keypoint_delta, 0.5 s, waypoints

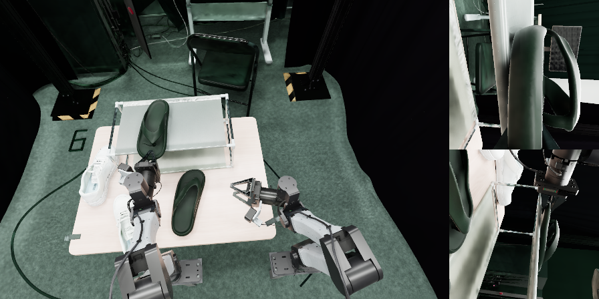R 32 825 323, -97 10 22, -12 -99 -7, 97. L -278 787 449, -5 14 99, -3 -99 13, 15. Camera 995, -1 86 51, 100 1 0

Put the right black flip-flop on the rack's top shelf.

R500500499500505501500495503 L498503499495517498494488501
